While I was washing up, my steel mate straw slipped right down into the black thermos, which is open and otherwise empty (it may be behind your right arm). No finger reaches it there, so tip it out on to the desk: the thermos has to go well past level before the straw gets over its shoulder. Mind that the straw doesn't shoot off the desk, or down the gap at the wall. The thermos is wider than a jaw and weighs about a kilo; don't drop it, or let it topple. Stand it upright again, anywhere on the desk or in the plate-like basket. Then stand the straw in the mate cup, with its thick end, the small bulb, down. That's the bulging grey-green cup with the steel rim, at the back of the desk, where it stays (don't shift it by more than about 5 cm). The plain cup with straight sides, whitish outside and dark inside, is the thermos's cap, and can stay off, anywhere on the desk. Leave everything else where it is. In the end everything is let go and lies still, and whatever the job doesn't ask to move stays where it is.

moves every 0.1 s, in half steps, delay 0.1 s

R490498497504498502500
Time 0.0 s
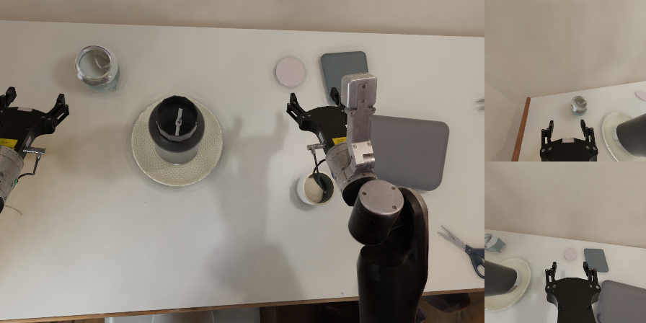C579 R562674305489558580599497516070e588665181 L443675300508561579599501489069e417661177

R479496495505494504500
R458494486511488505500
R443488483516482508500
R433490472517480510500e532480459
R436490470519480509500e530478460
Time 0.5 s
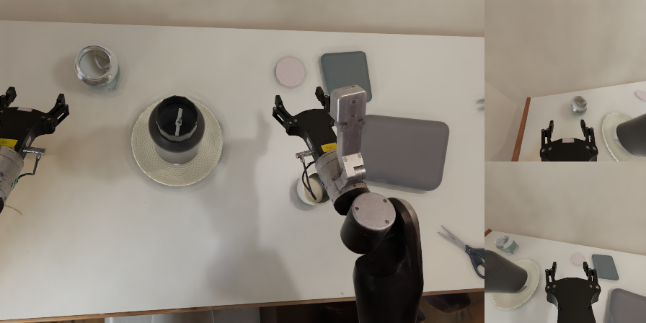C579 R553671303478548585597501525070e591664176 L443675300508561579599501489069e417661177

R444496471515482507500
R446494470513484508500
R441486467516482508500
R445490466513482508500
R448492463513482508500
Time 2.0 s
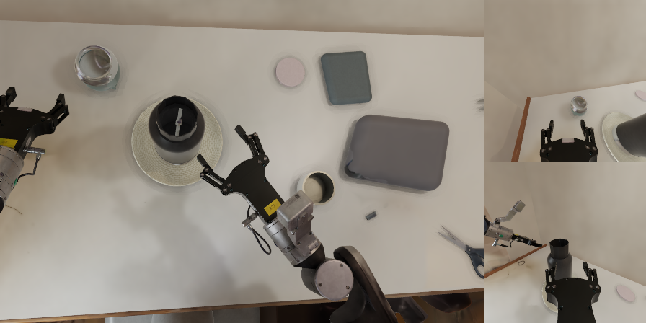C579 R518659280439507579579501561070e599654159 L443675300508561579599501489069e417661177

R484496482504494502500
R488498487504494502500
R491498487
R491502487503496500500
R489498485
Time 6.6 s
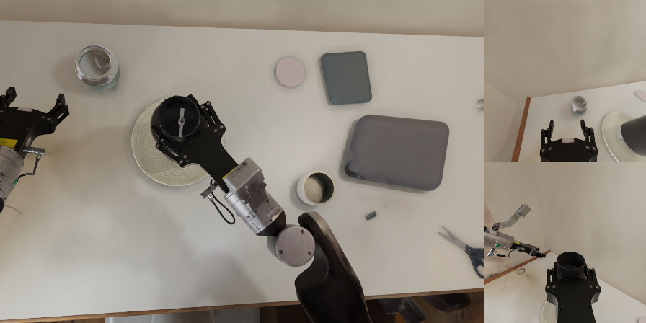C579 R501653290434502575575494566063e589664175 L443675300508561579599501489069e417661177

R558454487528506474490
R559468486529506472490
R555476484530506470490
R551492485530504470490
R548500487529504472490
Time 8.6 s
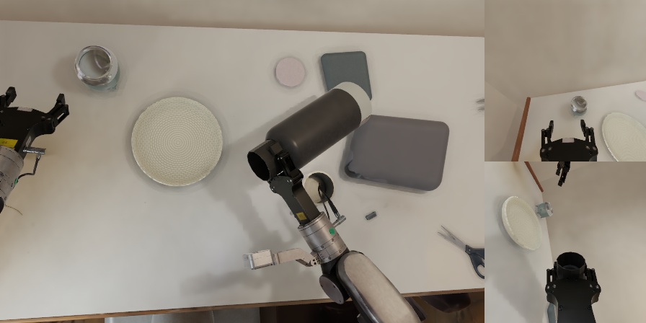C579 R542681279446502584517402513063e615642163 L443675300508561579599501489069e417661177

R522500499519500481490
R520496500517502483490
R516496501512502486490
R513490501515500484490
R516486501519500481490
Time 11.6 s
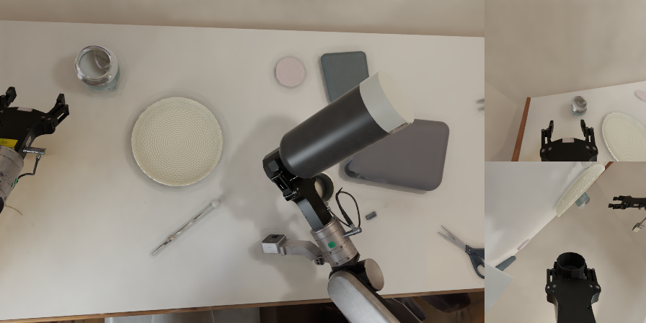C579 R549683277448500585437433461063e620637166 L443675300508561579599501489069e417661177

hold
L510502497500504500460
L521504495501510502460
L543508488501518504463
L560512481499526506482
L568516475498530507493e444468509
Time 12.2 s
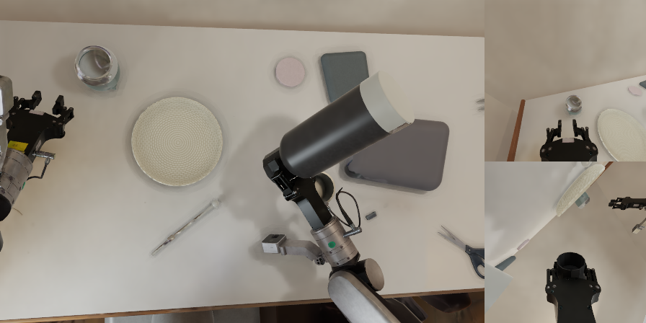C579 R549683277447500585437433461063e620637166 L449677298515561578598502480026e414659177

L564516473498530507500e442464515
L554514475499526508500
L553514471498524507500
L558516465498528507500
L551516468498526507500e464472519
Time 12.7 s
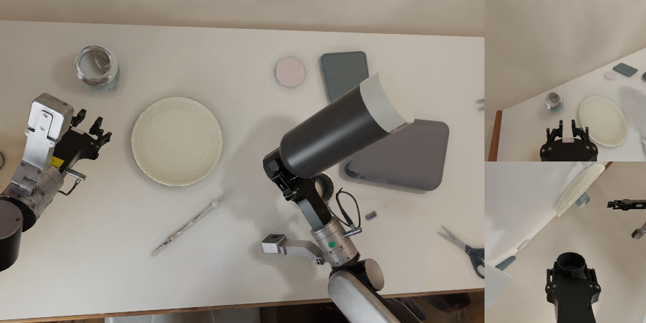C579 R549683277447500585437433461063e620637166 L465681291530564571590506456022e404653180

L547518463495524506500e465470520
L548520457495526506500
L546518459496526505500
L537516466498522507500
L529512472496518505500
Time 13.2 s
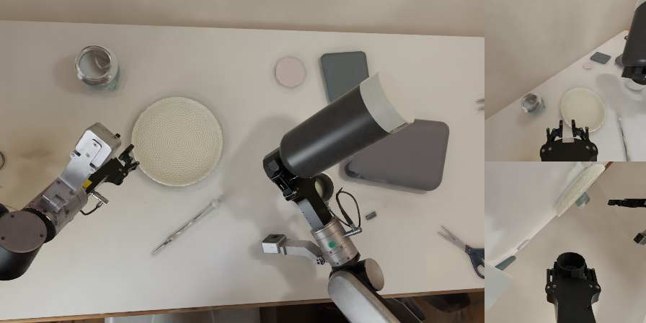C579 R549683277447500585437433461063e620637166 L477686281541568560578508437022e397648184

L523510473496514505500
L517508480498510504500
L517506483498510501500e486486515
L508504491e486484515
L501504494500504503500
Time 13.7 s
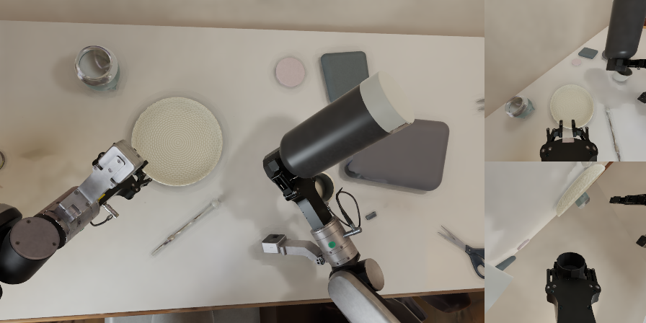C579 R549683277447500585437433461063e620637166 L483688276546571554570508429022e395645187

L504504492
L507504490498504501500
L509504489498506501500
L509504489500506503500e491488514
L507504492500504503500e491488514
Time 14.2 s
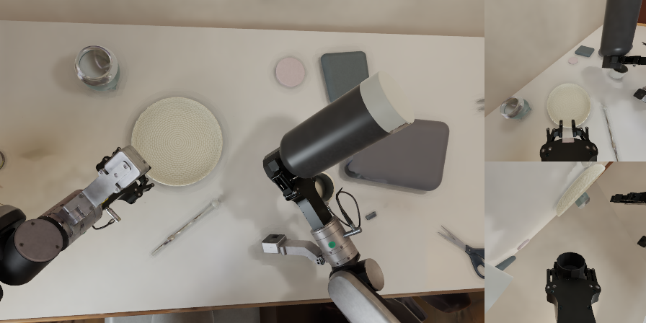C579 R549683277447500585437433461063e620637166 L484690273547572551567509427022e394644188

L503500498
hold
hold
hold
R500500500498500504490
R500500500496500508490
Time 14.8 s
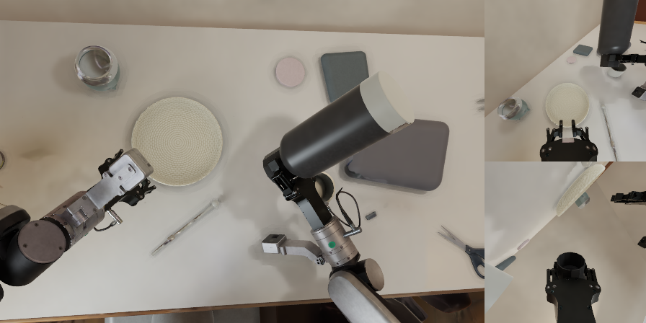C579 R549683277447500585437433461063e620637166 L485690273547572551566509426022e393643190

R500502500489502515490
R497500500485502523490
R496498498482500530490
R494494499483500535490
R497496500482500533490
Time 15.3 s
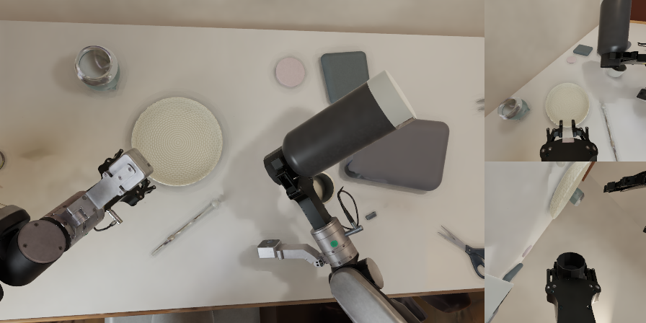C579 R550683277448500586450418471063e619638166 L485690273547573551566509426022e393643190

R497498500480500534490
R498498501480500534490
R496496501482500536490
R498494504482502536490
R499496506480502534490
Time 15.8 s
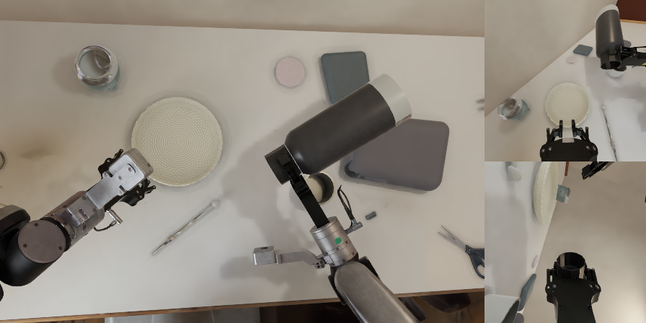C579 R550684278450500586478403487063e618639165 L485690273547573551566509426022e393643190

R500494510482502533490
R500492510483502535490
R502482516482502536490
R504474519483502535490
R501456519485502533490
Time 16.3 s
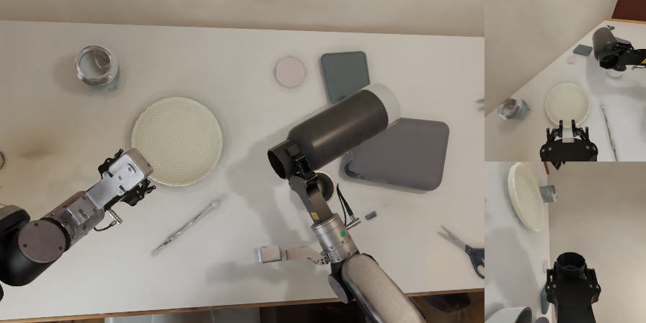C579 R552683281453502588508400506063e617639164 L485690273547573551566509426022e393643190

R500446517483502535490
R499436513484502536490
R499432513484500536490
R498430514484500536490
R498430514486500535490
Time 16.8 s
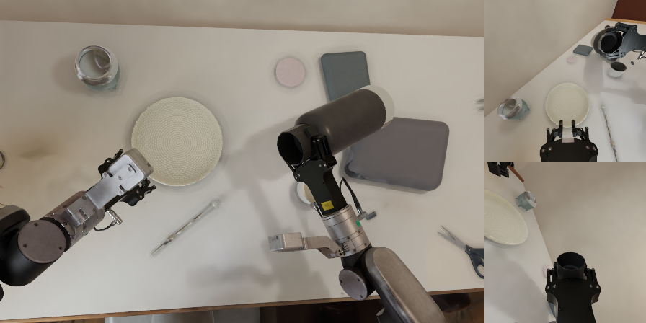C579 R554671286456502590538410521063e619637163 L485690273547573551566509426022e393643190

R498432511487500537490
R498434511487500537490
R498438514486500535490
R498442514487500537490
R499448513487502537490
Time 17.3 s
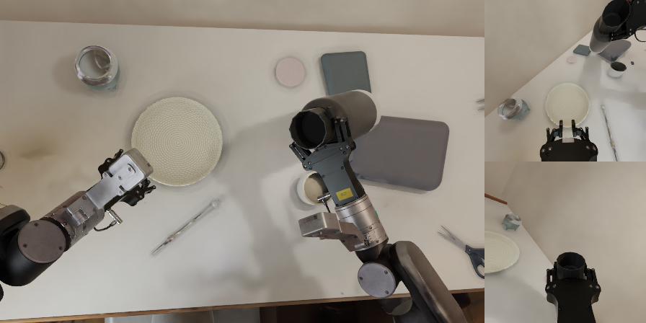C579 R556657290459503591564430532063e620635162 L485690273547573551566509426022e393643190

R499452513487502537490
R499458516490502537490
R500462517491502539490
R500474517491502539490
R500480517491502539490
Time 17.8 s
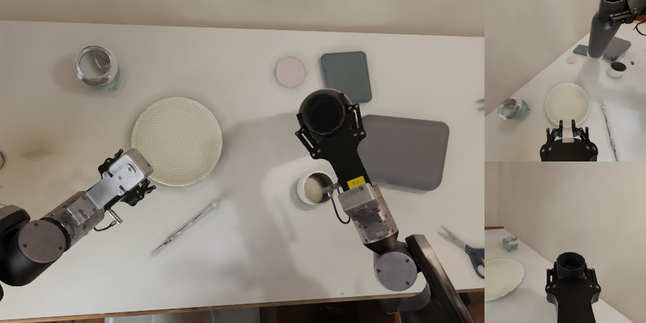C579 R558651294462504592584459537063e618638162 L485690273547573551566509426022e393643190

R502492516491502539490
R502500516490502537490
R501506514492500536490
R498510514494500532490
R497514510498500524490
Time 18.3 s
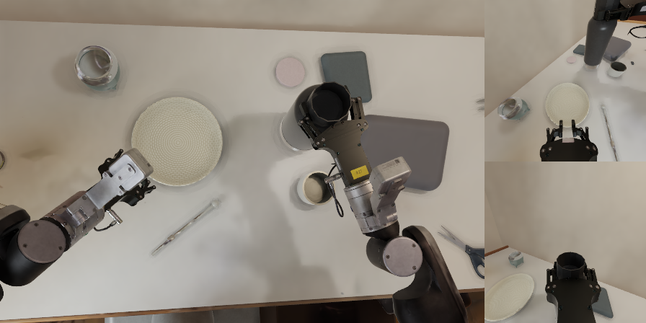C579 R560654298463504593592490537063e614643163 L485690273547573551566509426022e393643190

R495510506502500516490
R495504504501500512490
R493500500503498508490
R493498500505498506490
R493500500506498505490
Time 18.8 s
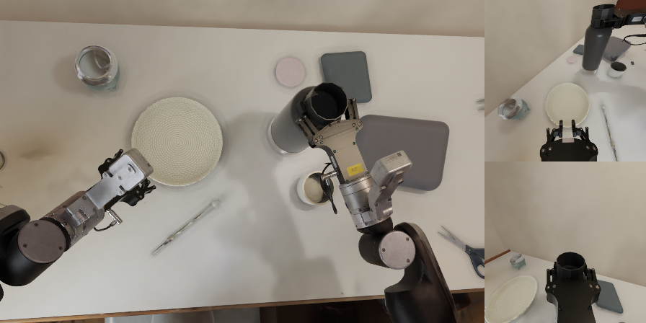C579 R560659299464504593593499536063e611646163 L485690273547573551566509426022e393643190

R492498499505498504490
R492500499
R493500498501498504514
R493500498501498504506
R493500498501498504506
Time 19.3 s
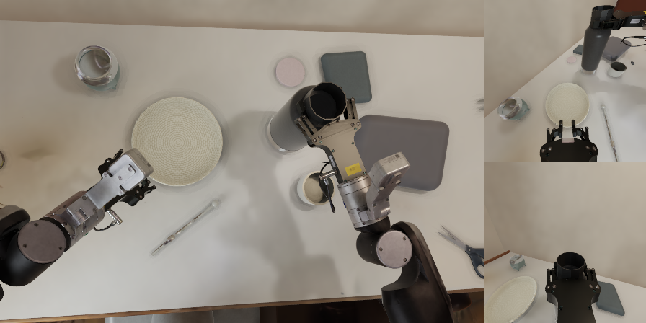C579 R560659300464502593593499536065e610647163 L485690273547573551566509426022e393643190

R493500498
R495502496
R495502496
R496504498
R496502498
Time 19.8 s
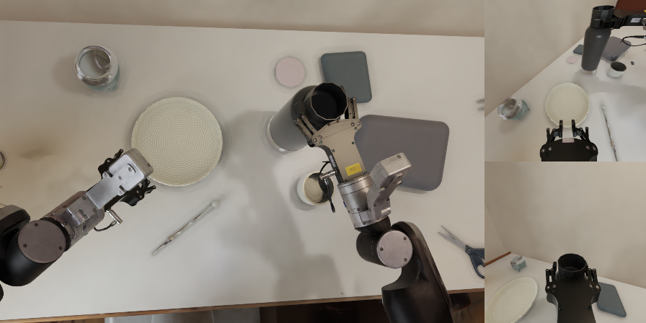C579 R560659299464501593593500536068e610647163 L485690273547573551566509426022e393643190

R496500498
R499496498
R499494498
R499494498
R499494498
hold
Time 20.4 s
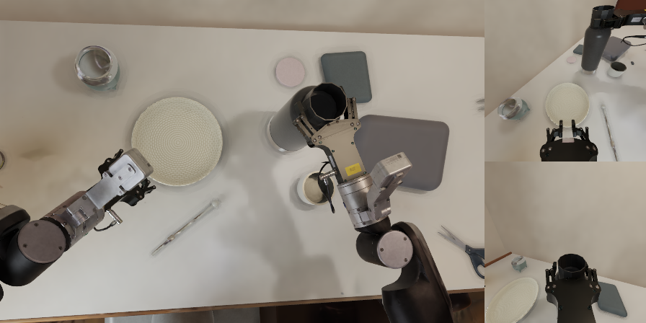C579 R559658299464501593593501536069e610647163 L485690273547573551566509426022e394643190

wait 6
R500498497 L512500496498502497500
R502498496 L524500492496502495500
R508496487 L547500483491500494500
R512496476 L564502476487500492500
R510500480 L554498483491502492500
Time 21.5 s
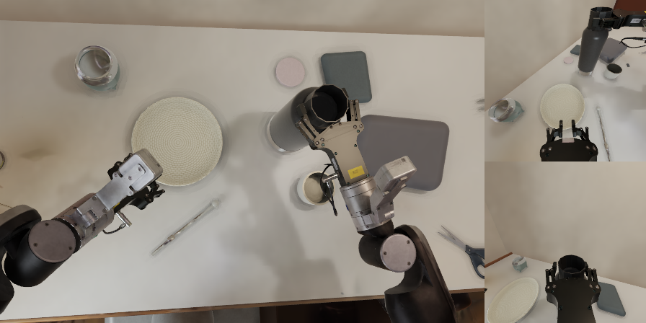C579 R560657298463501593593500537069e611646162 L491690270549573547566504425022e397646191

R509502476 L548504477489502495500e524518519
R514500468 L552512467486502498500e531522522
R517502463 L563510461485504496500
R517504463500502500500 L552518452482504503500
R517504463 L543524444480504510500
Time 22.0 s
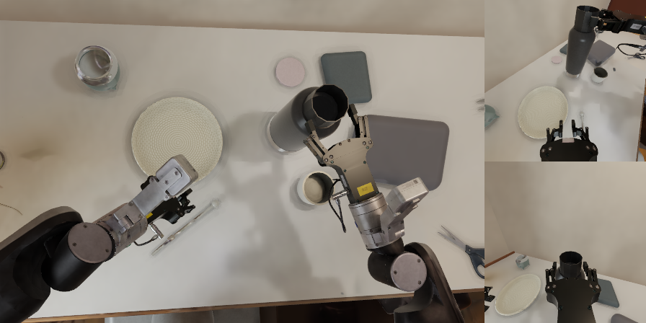C579 R563656290463500593593500537069e611641155 L504692262552577537565494424022e406653195

R514506468 L538522447482504509500e525510531
R512504476 L519526451485506513500
R509504481 L499536448485508523500
R508504487 L499528461489508518500e501484552
R505504494 L487524472494506519500
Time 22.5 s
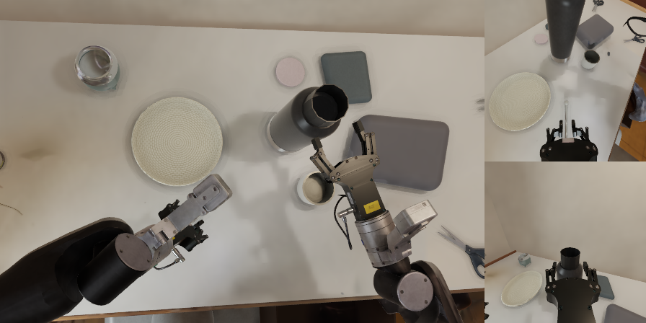C579 R565656284463500593593500537069e611636148 L509699248542588522563489423022e411655203

R504502499 L473528473492504523500
L476526468491506521500e500484537
L486512488498504511500e494478536
L484510495500502510500
L480512490497502512500
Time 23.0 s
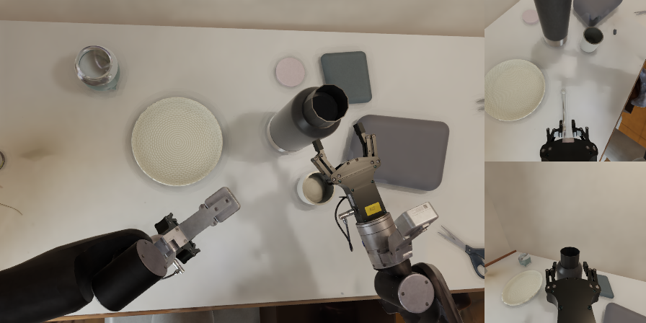C579 R566656284464500593593500536069e611636148 L504704242529594516561494421022e411651212

L485512489497502512500e496476535
L488510494499502508500e492470540
L484508499501504509500
L488508497499502506500
L490506497499500506500e496476528
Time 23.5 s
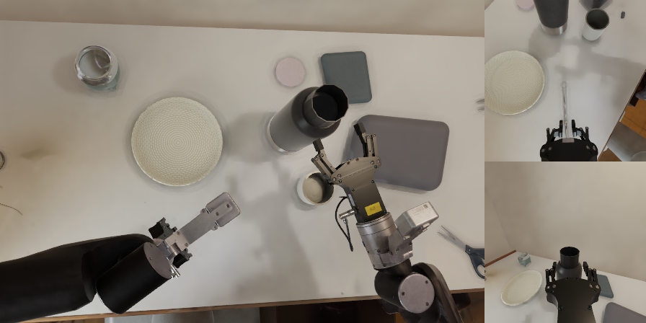C579 R566656284464500593593500536069e611636148 L500707239521597513560498420022e410647218

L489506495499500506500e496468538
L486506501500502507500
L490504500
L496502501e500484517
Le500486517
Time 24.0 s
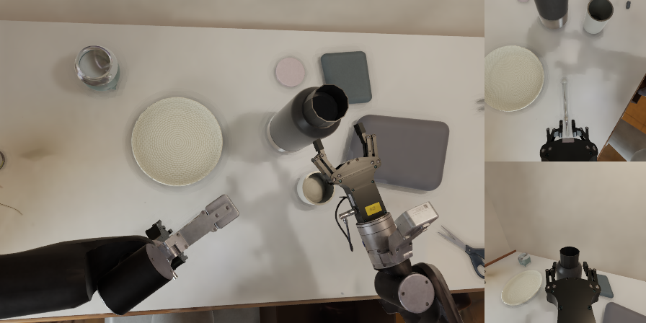C579 R566656284464500593593500536069e611636148 L498708238518598512560499420022e410643223

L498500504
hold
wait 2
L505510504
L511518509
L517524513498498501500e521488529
